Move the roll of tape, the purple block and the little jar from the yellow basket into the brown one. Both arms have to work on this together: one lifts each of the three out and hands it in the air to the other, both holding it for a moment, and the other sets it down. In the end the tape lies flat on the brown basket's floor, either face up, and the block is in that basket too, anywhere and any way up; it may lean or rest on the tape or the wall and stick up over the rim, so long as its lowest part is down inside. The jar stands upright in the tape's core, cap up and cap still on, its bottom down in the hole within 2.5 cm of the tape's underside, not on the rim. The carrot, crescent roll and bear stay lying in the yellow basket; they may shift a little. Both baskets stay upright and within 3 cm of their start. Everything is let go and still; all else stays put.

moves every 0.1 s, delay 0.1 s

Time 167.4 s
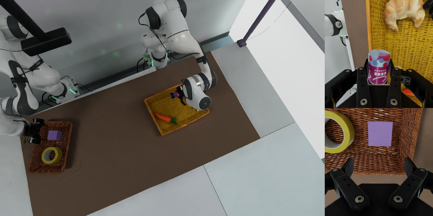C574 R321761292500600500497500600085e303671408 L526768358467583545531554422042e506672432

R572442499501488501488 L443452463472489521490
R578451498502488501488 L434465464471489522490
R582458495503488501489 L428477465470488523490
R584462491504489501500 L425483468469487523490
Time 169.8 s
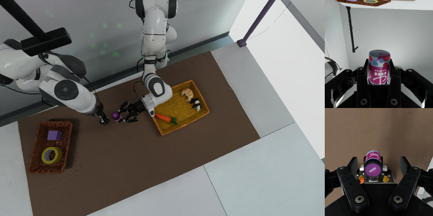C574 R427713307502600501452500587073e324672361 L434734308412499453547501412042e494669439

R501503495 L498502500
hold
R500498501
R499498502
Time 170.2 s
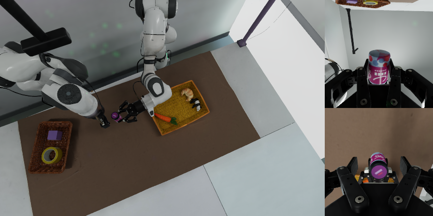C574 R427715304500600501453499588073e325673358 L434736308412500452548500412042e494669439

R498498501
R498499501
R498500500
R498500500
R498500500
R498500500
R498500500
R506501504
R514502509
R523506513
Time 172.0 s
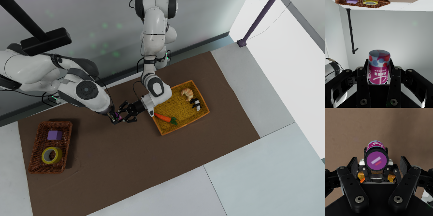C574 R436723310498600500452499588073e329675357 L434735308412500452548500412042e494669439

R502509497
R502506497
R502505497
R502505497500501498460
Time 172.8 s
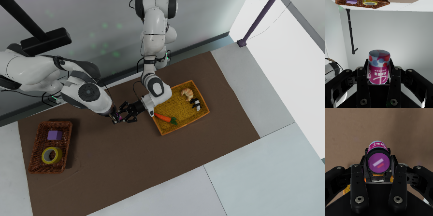C574 R437726309499600500452500588043e329675356 L434736308412500452548500412042e494669439

R499500501501500499460 L500498501
R499499501501500499460 L500497501
R499499501 L500497502
L500497502
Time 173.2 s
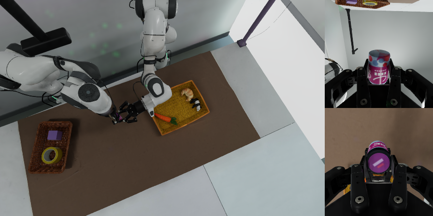C574 R437727309500600500453500588043e329675357 L434736308412500452548500412042e494669439

L500498502
L500498502
L500498501
L501499501
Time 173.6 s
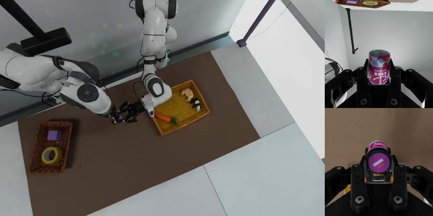C574 R436726309500600500453500588043e328675357 L434736308412500452548500412042e494669439

hold
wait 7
L501499501500500500528
L501499501500500500528
L501499501500500500528
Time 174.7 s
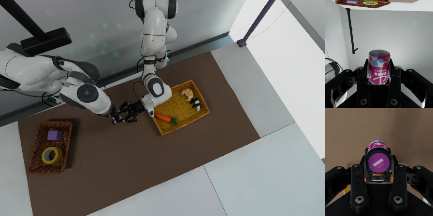C574 R436727309500600500452500588043e328675357 L434736308412500452548500412046e494669439

L502501501500500500520
R493497496 L507504504501500499508
R485495491 L513506508
R471494482 L523506515
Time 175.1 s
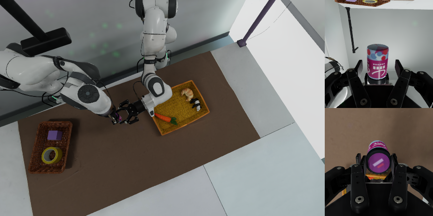C574 R436727309499600501452499588043e328674357 L435734308412499452548500412070e494669440

R459494476 L530506522
R444494468 L539507530
R435495463 L544507535
R425497460 L543506537
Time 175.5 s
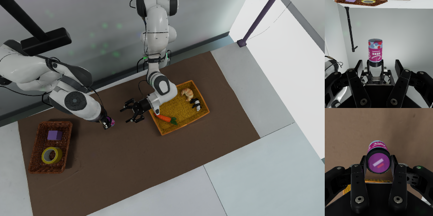C574 R424726301499600502452498588043e323671361 L444734311413498452548499413070e495668442

R419498459 L540506536
R416502461 L533506532503501499500
R415504463 L527506528503501499500
R416508466 L516507521503501499500
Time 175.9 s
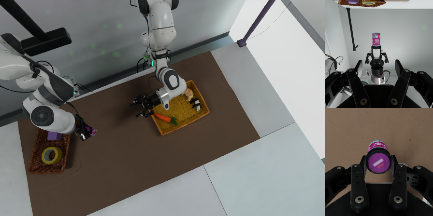C574 R399725288500600502452498588043e315668370 L457734318413498451549498413070e496667448

R417510467 L506507515503502499500
R417513469 L500507511503502499500
R418515470 L497507508503502499500
R419517471 L498507508503502499500
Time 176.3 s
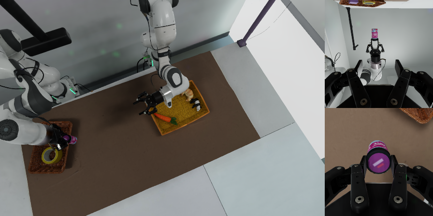C574 R371727277500600502453499588043e309667378 L461734321413497451549498413070e497667450

R420518472 L498507507503502499500
R420519471 L498506506503501499500
R420519470 L499503504
R422528470 L500501503
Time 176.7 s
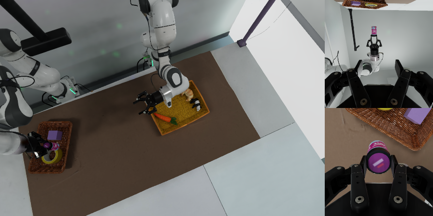C574 R344733269502600502453499588043e305666381 L460735322412499452548500412070e497667450

R425536470498499503490
R438549475498499504490
R450558478498498505490
R467562482499498506490 L501501498
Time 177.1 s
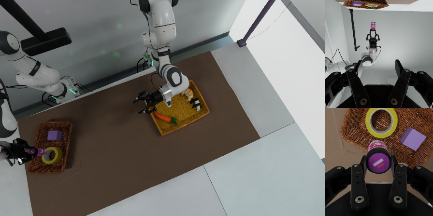C574 R321743262505600500454502589043e303666380 L460735323412499452548500412070e496667451

R479562485500497506490 L501502498
R488554487500497506490 L501501498
R493547488500497506490
R495530489500497506490
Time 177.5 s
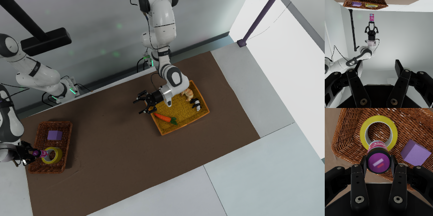C574 R315758261505600500454502589043e303666378 L460735323412500452548500412070e496667451

R496516489500497505490
R497506489500497505490
R497502488499497505490
R497502488499497505490
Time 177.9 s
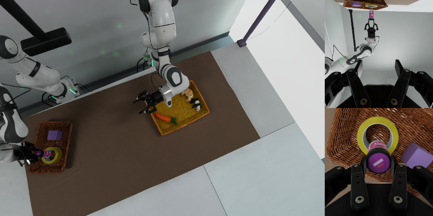C574 R315765261504600501454501589043e303666376 L460735323412500452548500412070e496667451

R497502489499497505490
R499502490500498504490
R501502491500499503490
R502501492
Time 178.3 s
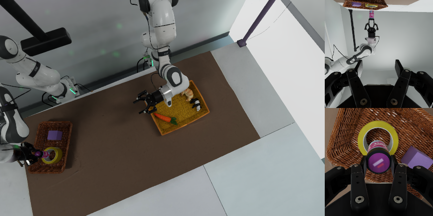C574 R313766260501600500452501588043e303666375 L460735323412500452548500412070e496667451

R502500495
R500500497
hold
R499499502
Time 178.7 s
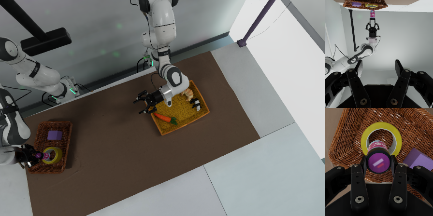C574 R314766258500600500451500587043e303666373 L460735323412500452548500412070e496667451

R500498503
R500499503
R501499503
R500499503
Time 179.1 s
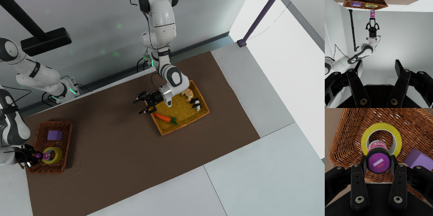C574 R314766257500600500452500588043e303666372 L460735323412500452548500412070e496667451

R500499503
R500499503
R500499503
R500508503
R500518504
R500531504
R501542503
